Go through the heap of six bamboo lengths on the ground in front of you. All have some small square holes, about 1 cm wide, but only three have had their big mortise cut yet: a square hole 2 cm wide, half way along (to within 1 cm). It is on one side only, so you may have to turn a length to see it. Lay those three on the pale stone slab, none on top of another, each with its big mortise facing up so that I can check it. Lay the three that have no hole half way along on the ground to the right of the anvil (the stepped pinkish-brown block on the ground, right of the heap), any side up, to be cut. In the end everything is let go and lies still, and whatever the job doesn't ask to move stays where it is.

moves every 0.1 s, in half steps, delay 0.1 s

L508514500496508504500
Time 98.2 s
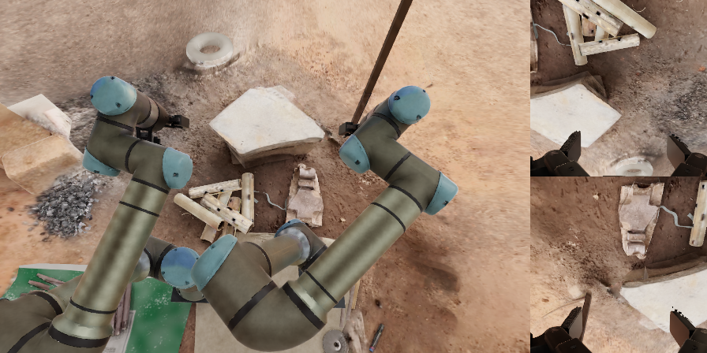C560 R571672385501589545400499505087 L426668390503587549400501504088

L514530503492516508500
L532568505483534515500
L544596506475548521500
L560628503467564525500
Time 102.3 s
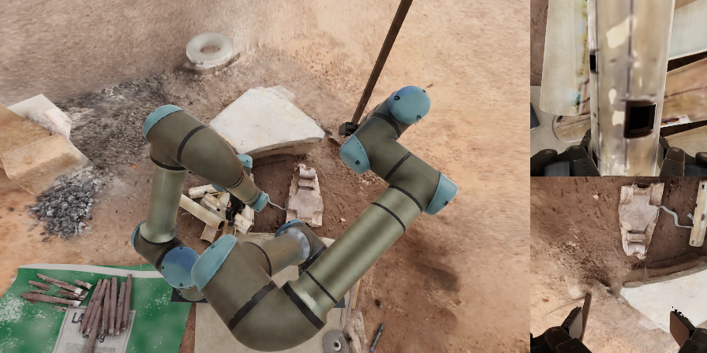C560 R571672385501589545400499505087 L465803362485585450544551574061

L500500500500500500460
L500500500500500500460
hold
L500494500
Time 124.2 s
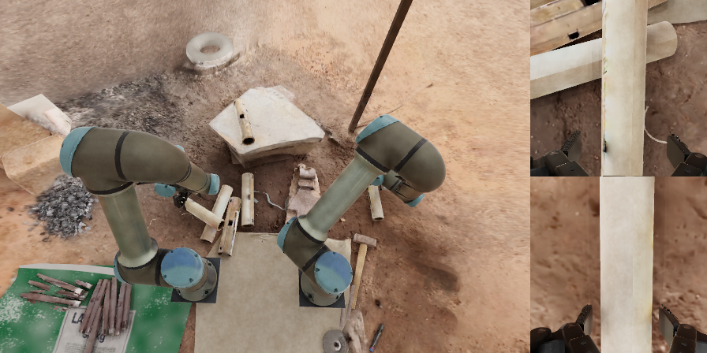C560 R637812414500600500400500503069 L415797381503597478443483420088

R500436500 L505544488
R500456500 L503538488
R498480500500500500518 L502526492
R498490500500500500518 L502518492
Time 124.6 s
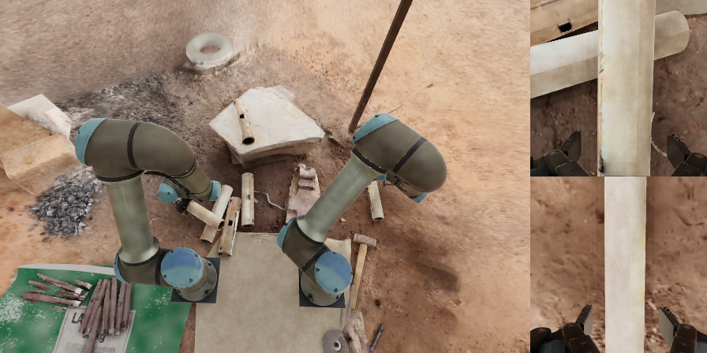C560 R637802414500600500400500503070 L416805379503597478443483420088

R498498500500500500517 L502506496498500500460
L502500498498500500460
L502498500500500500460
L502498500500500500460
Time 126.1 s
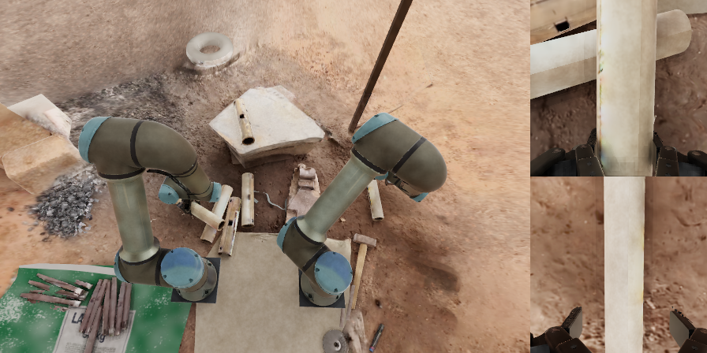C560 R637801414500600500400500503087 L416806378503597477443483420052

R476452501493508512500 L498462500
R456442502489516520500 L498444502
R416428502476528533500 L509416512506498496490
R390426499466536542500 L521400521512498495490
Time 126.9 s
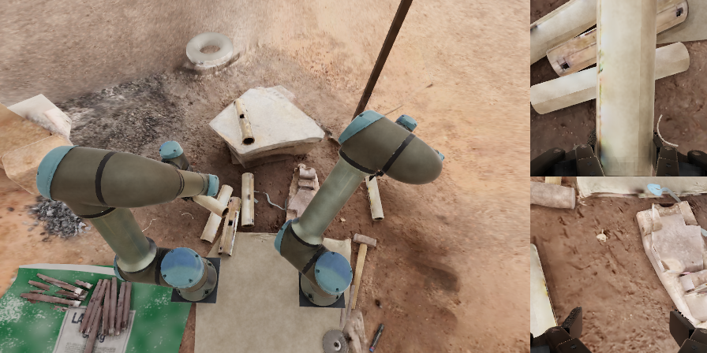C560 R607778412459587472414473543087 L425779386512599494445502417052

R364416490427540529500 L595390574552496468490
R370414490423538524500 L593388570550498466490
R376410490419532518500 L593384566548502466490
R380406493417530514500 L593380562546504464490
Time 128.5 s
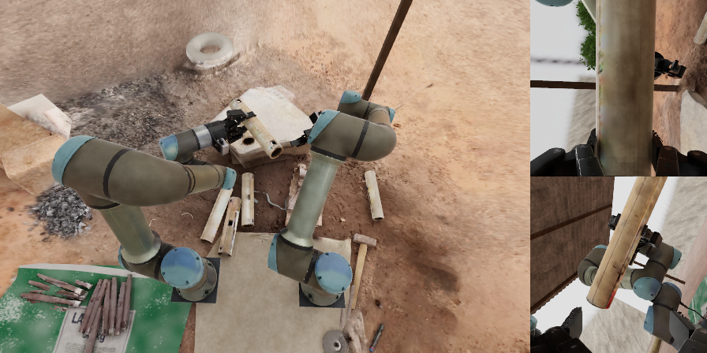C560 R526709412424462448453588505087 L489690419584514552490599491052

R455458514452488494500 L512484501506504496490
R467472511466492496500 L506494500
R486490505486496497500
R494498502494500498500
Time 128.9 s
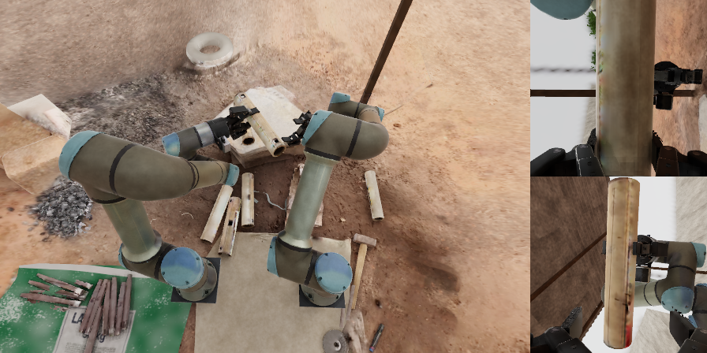C560 R518700414425450456457587476087 L492687419586508550493600496052

hold
hold
hold
hold
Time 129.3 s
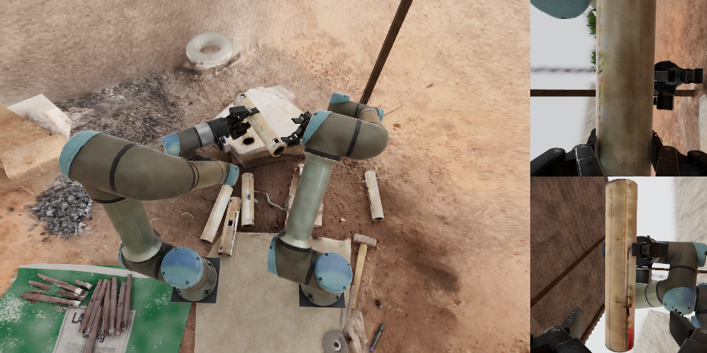C560 R518700414425450456457587475087 L492687420586508550493600496052

R492494496
R484488491
R463474478
R447464470
R434454459
R434452459
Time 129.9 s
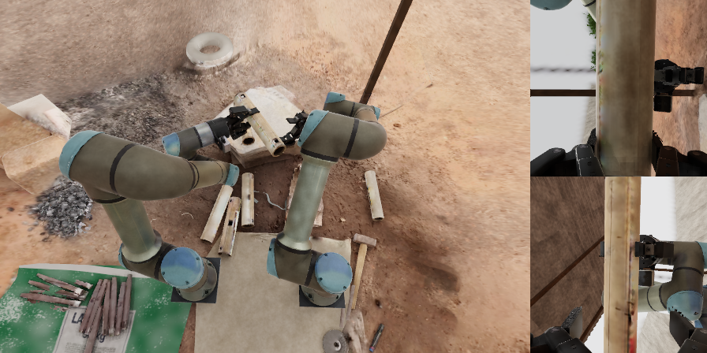C560 R511695410425450456457587475087 L492687420586508550493600496052

R436456461
R442460465
R449466470
R455470474
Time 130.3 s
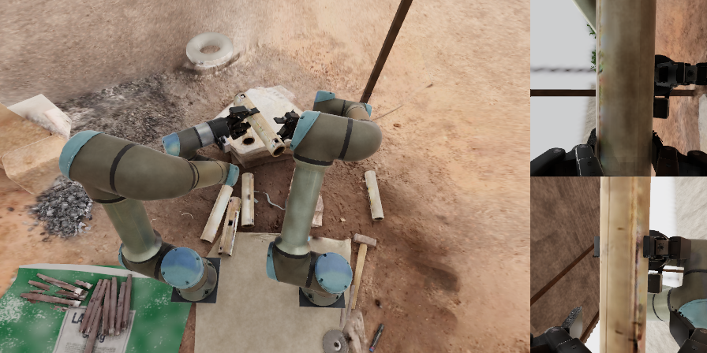C560 R500688403425450456457587475087 L492687420586508550493600496052

R469480481
R479486487
R490494494500500500460
R494496498500500500460
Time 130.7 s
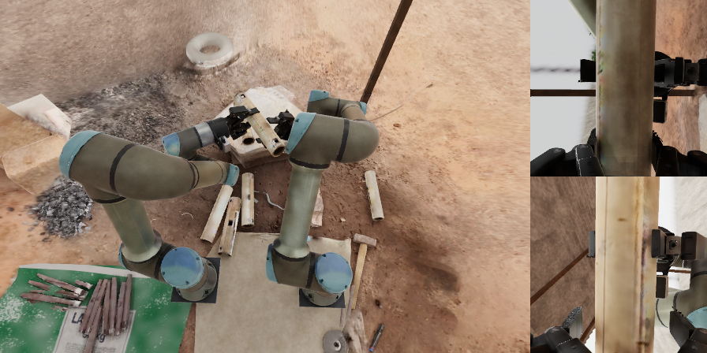C560 R494684400425451456457587475086 L492687420586508550493600496052

R498500500500500500460
R500500500500500500460
R500500500500500500460
R500500500500500500460
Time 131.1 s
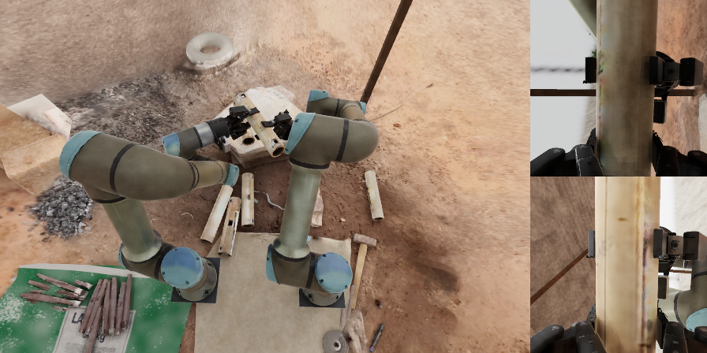C560 R494684400425451456457587475054 L492687420586508550493600496052

R500500500500500500460 L500500500500500500536
L500498500500500500536
L494498496500500500536
L490498494500500500529
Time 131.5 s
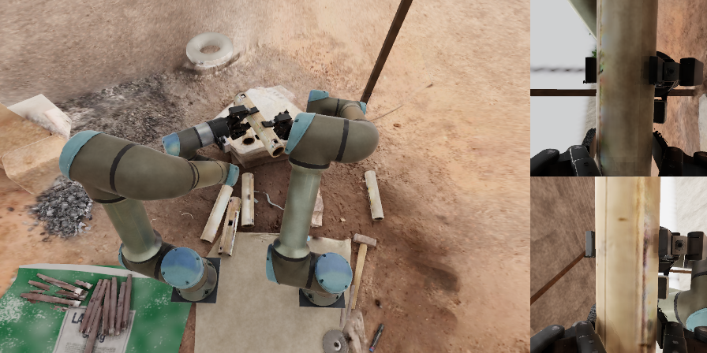C560 R494684400425451456457587475053 L492687420586508550493600496065

R506504502502500500490 L471498483500500500516
R510510502506502500490 L455496476
R530528501522504505490 L445514471496498506500
R544546500534508508490 L449534474492496510500
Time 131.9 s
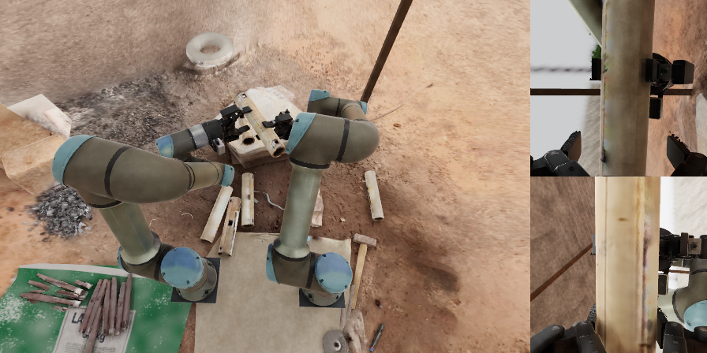C560 R495685400425452455457588478053 L486687417586509551492600496088

R566572499557510513490 L469578487485494521500
R576588495571512513490 L484606499481494529500
R588602496583510516490 L502642508476496541500
R590606496585510516490 L508654508474498547500
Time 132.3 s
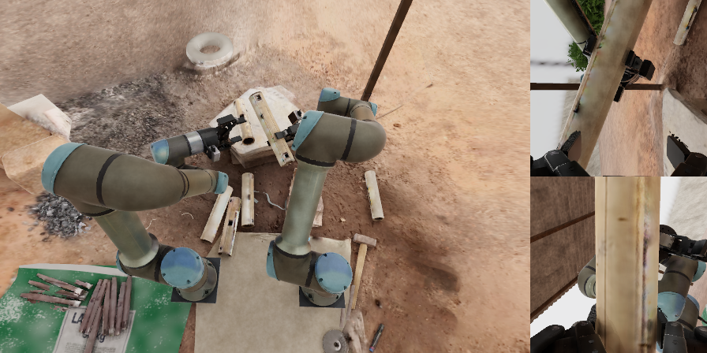C560 R507698399424465444450586514053 L481702415581526552478596485088

R592610498587506514490 L510664502476502553500
R592612500589502514490 L508664498475504555500
R594612502590496510490 L504666490477512559500
R596614506590494510490 L503666488475516561500
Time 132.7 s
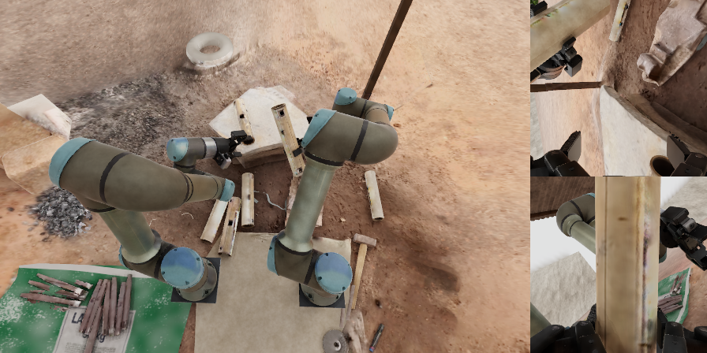C560 R524719399425494435444559558053 L482732416567559544448580471088

R602614509588490506490 L497662482477522565500
R604614513588486504490 L495662478477526567500
R609614515586482500490 L489660473479534569500
R611614517586478498490 L487658471477538569500
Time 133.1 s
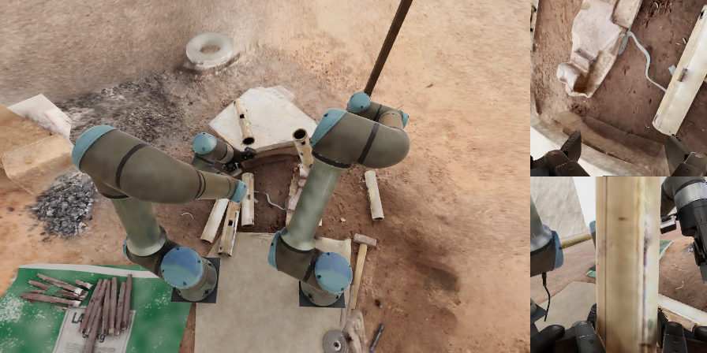C560 R542740401429529436438517577053 L482762412541588525416547472088

R617612521582474492490 L483638471479538563500
R619610523581470488490 L483618473481536555500
R623606526577468482490 L485578481486528537500
R625604526575466479490 L491552488491520526500
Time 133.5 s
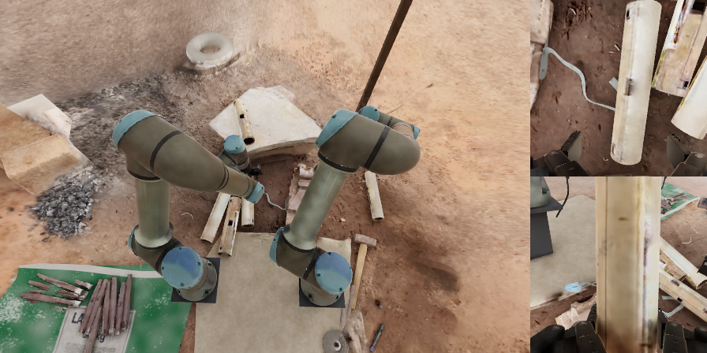C560 R564761405442564450425482564053 L479786407508599507401508490088

R629598528569462471490 L494522494495508512500
R633594526566460467490 L498510496498504506500
R635588526560458461490
R639584524558458457490
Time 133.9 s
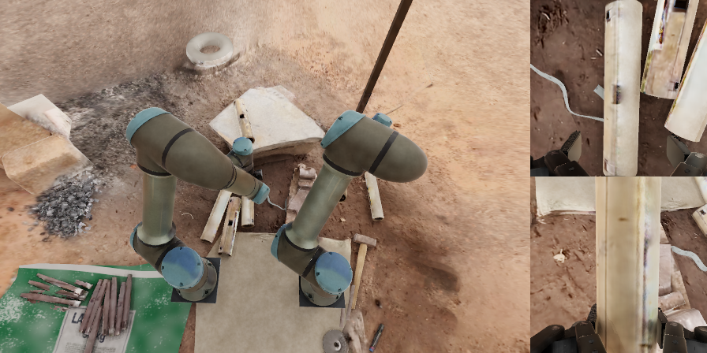C560 R588780411466590474409475533053 L478791406500600503400500496088

R623582520546464458490
R606586513536470462490
R568592507519480473490
R544596502511488480490
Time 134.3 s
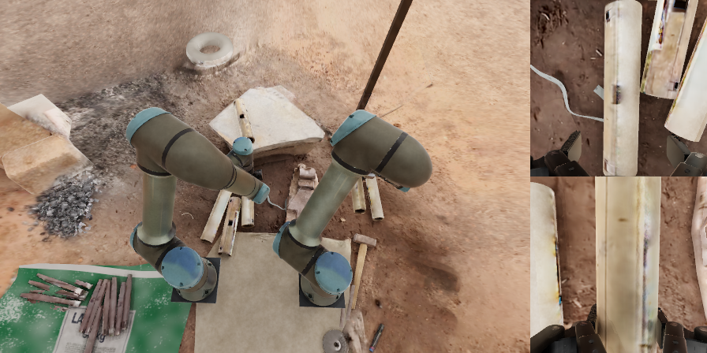C560 R610795415494600497400494507053 L478791406500600503400500496088

R516588499504496492490
R506580496
R498556496
R498542496
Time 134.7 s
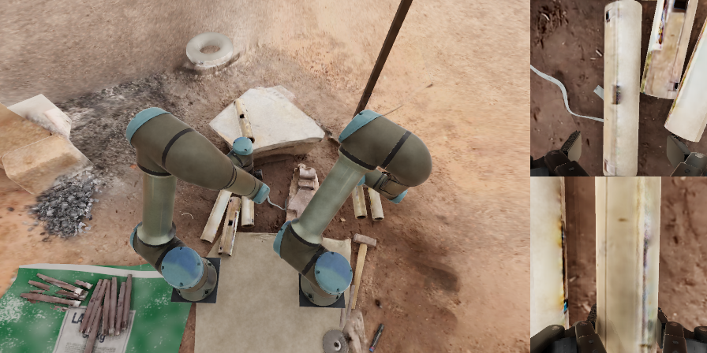C560 R613810415500600501400500503053 L478791406500600503400500496088

R500522500
R500516500
R500506500
hold
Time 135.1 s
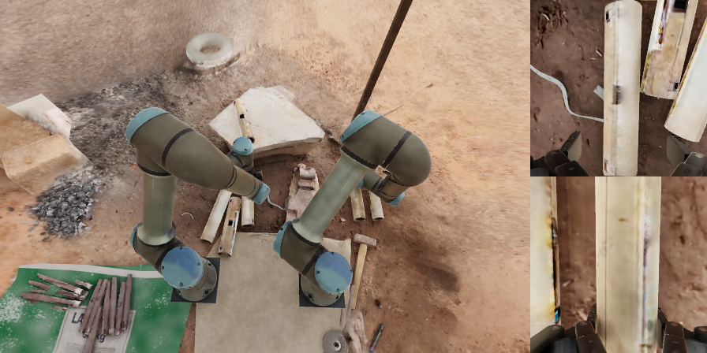C560 R613814415500600501400500503053 L478791406500600503400500496088

hold
hold
R500502500500500500520 L500512500
R500502500500500500520 L500524502
R500498500500500500520 L500554502
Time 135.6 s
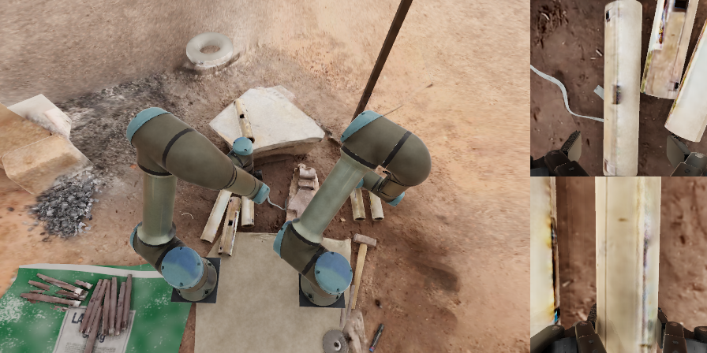C560 R613814415500600501400500503057 L478792406500600503400500496088

R500496500500500500513 L500574502
R502478500 L500586502
R502460500 L500582502
R500438500 L498570500
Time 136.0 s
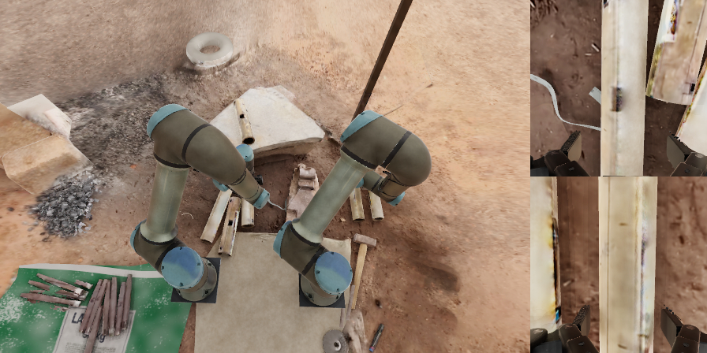C560 R614812415500600501400500503073 L478804407500600503400500496088

R500428500 L498560500
R500438500 L500546502
R500454498 L500540502
R498480498500500500514 L500528502
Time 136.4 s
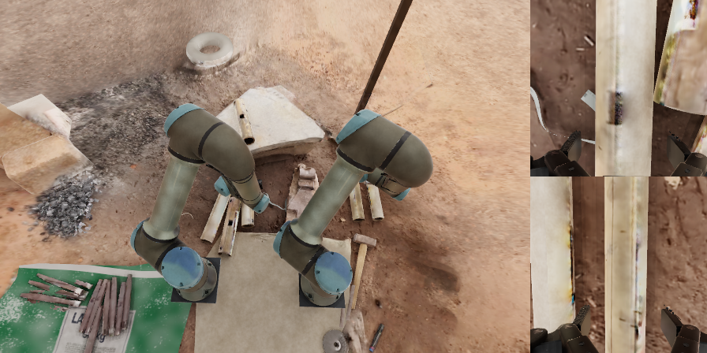C560 R614801415500600501400500503073 L478815407500600503400500496088

R500490498500500500514 L498520500
R500500500500500500513 L500508500500500500460
L500502500500500500460
L500498500500500500460
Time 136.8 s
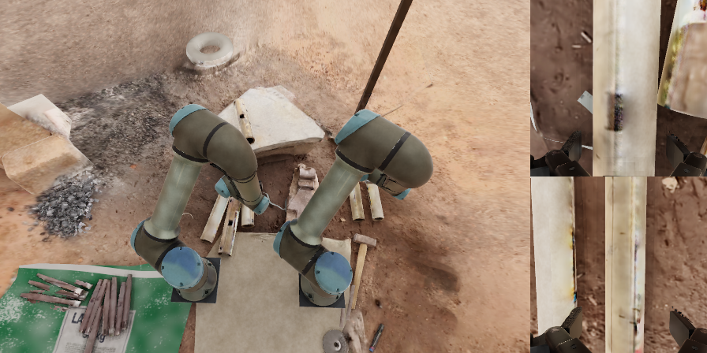C560 R614799415500600501400500503087 L478818407500600503400500496079

L500498500500500500460
L500500500500500500460
L500500500500500500460
L500500500500500500460
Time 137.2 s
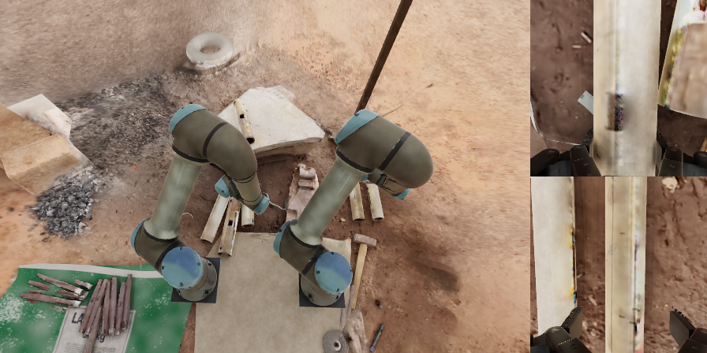C560 R614799415500600501400500503087 L478818407500600503400500496059

R500488500 L500492500
R500474500 L500486500
R486454503496494508500 L500460500
R472444505491486514500 L500440500
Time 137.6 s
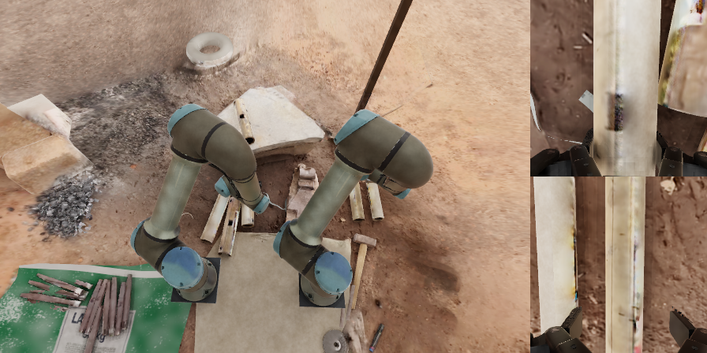C560 R613797415500600500400500503087 L478816407500600503400500496059

R444436509483474529500 L504406502502506496490
R424436509478466537500 L508388504504512492490
R401436509474460549500 L518372507513530485490
R394436507473460555500 L524370509521544479490
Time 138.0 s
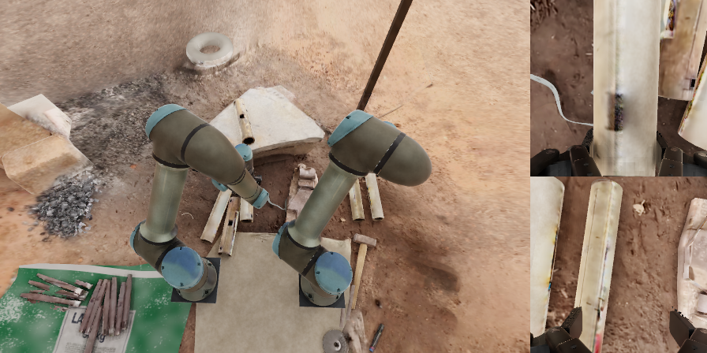C560 R602786416481597487403480487087 L479799407503600505400503502059

R388434507471460559500 L532374509533562473490
R388430505471462561500 L536378512539570472490
R386424505473466561500 L538380510547574474490
R388418503475470563500 L536378510551572476490
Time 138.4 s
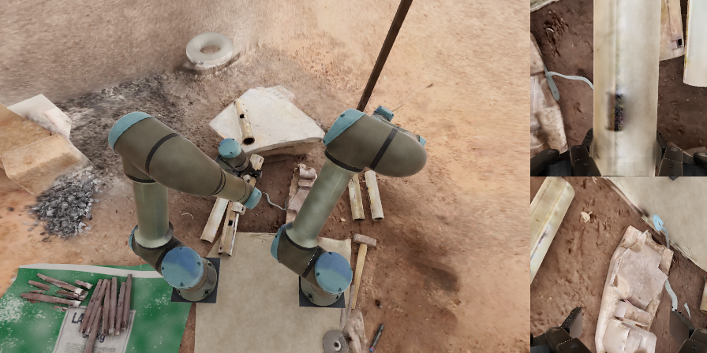C560 R582773417453580463423442472087 L485776409524595520410514542059

R388414505475476563500 L532378507557570483490
R392410505473478563500 L532378505561568485490
R395408509473484561500 L530378503564566491490
R397406509475486559500 L528378501566562491490
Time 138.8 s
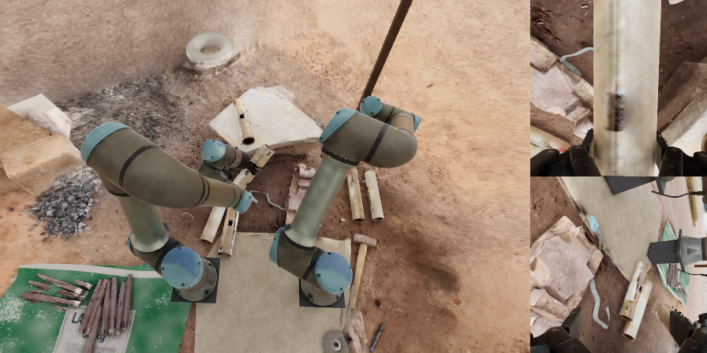C560 R561756417434549443457413475087 L491753410548580536440500580059

R399404511475492557500 L524378499572558495490
R401402513473494555500 L522378495574554497490
R405400518472500553500 L520378493578550502490
R405400520472504549500 L518380491578548504490
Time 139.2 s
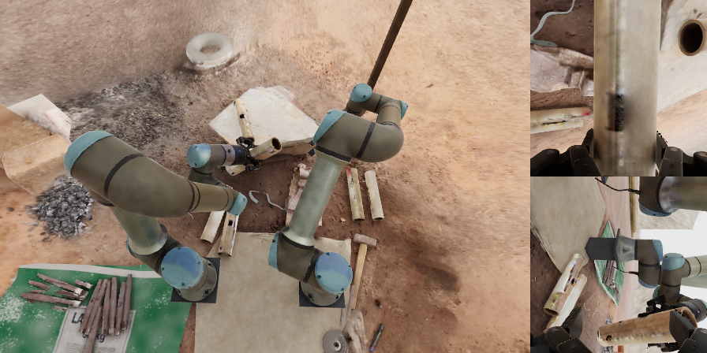C560 R543738420426513434493401489087 L496730410566559547471461588059

R407400524470508545500 L517382489582542506490
R407400526470510543500 L515382487584538508490
R409400530468512541500 L515382485586534508490
R408400532468514537500 L513386483586532510490
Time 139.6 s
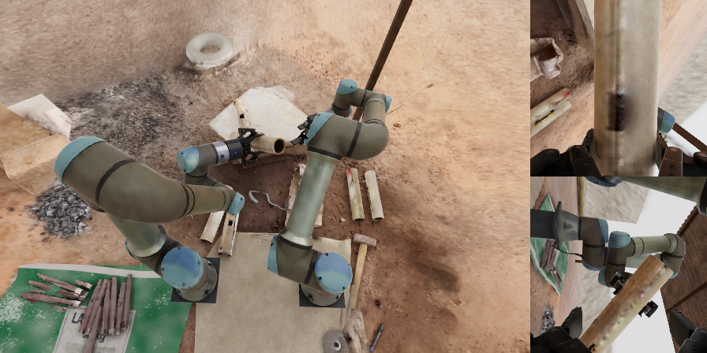C560 R526719424424478439522403508087 L499709408578535553495420560059

R418412532469514529500 L511398484580526510490
R427424531473514523500 L509410484572520507490
R449448524479510515500 L505436488550512504490
R463466518488508509500 L502458490534506504490
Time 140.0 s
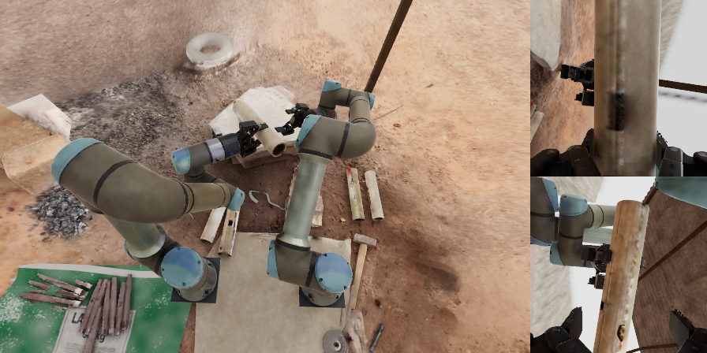C560 R511703430425454452540411523087 L501690405585513551506401515059

R486486507494504504500 L500484496516502503490
R494494504 L502492498508502500490
hold
hold
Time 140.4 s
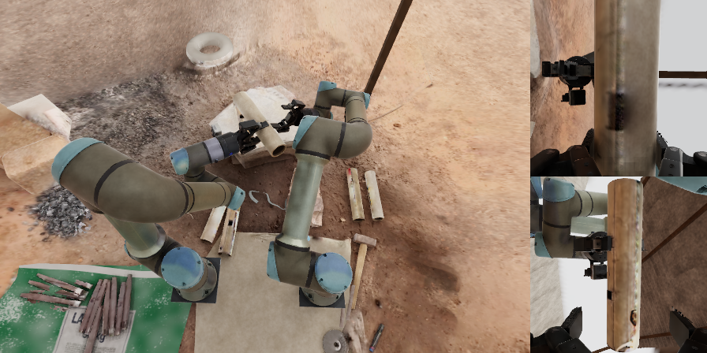C560 R508700431426450456543414526087 L501687404586509551508400504059

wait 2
R492494496
R484488489
R463474476
R447462468
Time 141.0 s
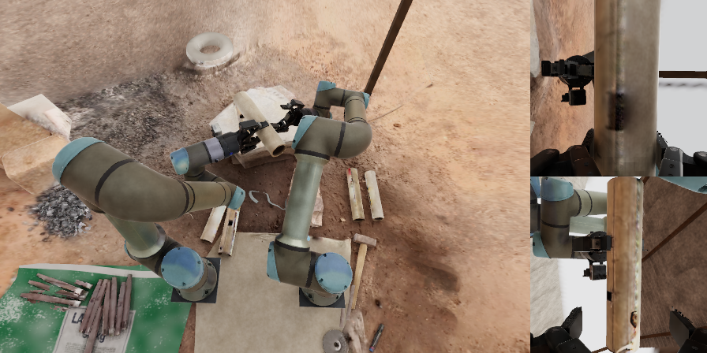C560 R506699430426449456543414526087 L501687404586509550507400504059

R434454461
R432452459
R436454461
R442458463
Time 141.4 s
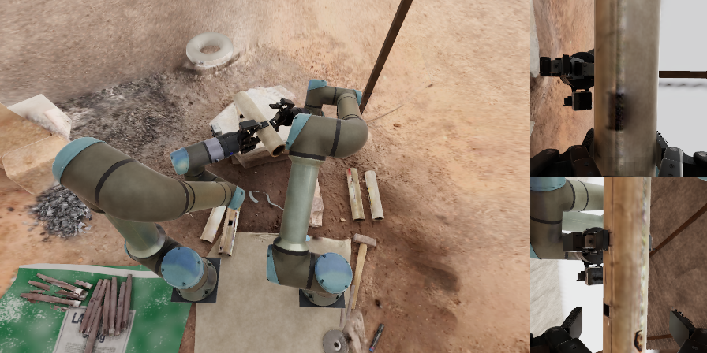C560 R495691423426450456543414526087 L501687404586509550507400504059

R449466470
R455470474
R469478483
R479484487
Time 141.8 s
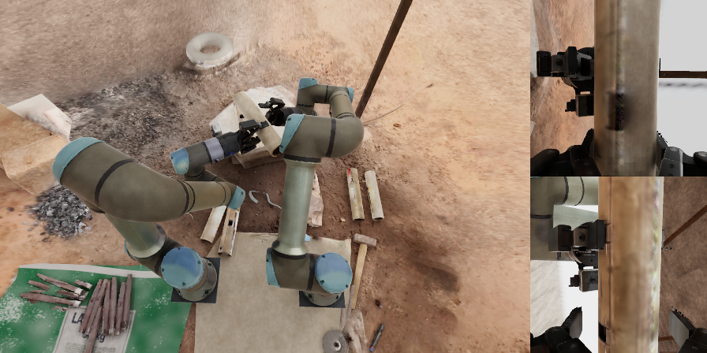C560 R486685418426450456543414526087 L501687404586509550507400504059

R490492492500500500460
R494496496500500500460
R498498498500500500460
R498498500500500500460
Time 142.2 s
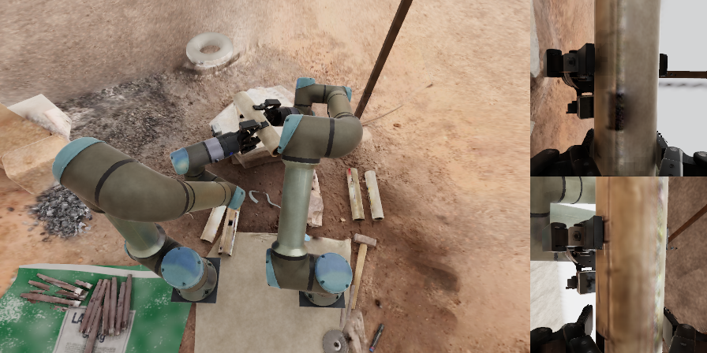C560 R484684417426449456543414526063 L501687404586509550507400504059

R498500498502500500460
R498498498502500500460
R498500498500500500460 L500500500500500500529
R500500500 L500500500500500500529
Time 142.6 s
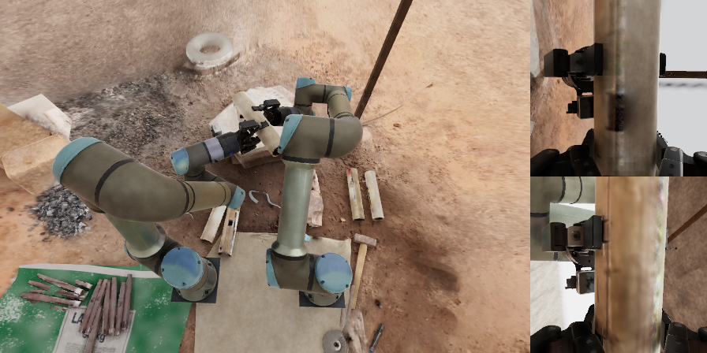C560 R484684417426450456543414526058 L501687404586508550507400504059

L494498498500500500529
L490498494500500500522
R506504500 L471496483500500500509
R512508501502498498490 L455498474
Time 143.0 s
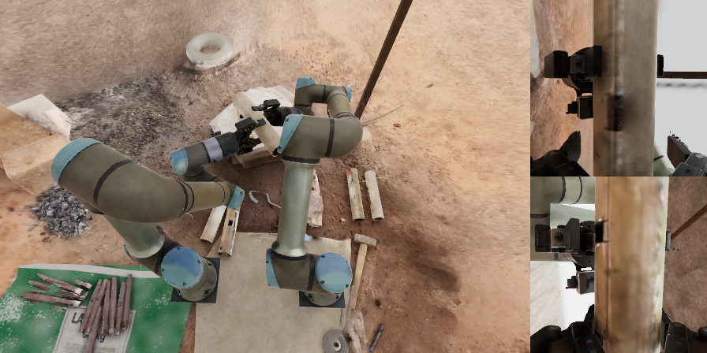C560 R484684417425450456543414526058 L500687403586508551507400504088

R532532495508492496490 L429502477490494502500
R548554490514488493490 L417510484478490503500
R573588481523482485490 L398524505458480504500
R587606478529480477490 L389536521444474503500
